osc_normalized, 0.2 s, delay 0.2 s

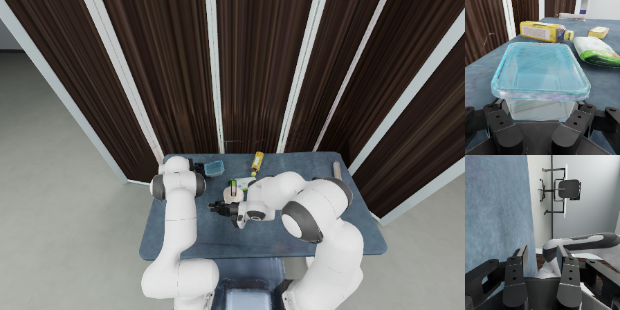R 358 196 142, 14 96 -23, 4 23 97, 38. L 686 263 20, 26 -90 -36, -96 -28 0, 72. Camera -128 72 1120, 67 2 -75, 4 -100 0

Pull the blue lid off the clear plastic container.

[0.000, 0.000, 0.000, 0.000, 0.000, 0.000, 0.11, -0.154, 0.034, 0.052, -0.053, 0.001, -0.104, 0.24]
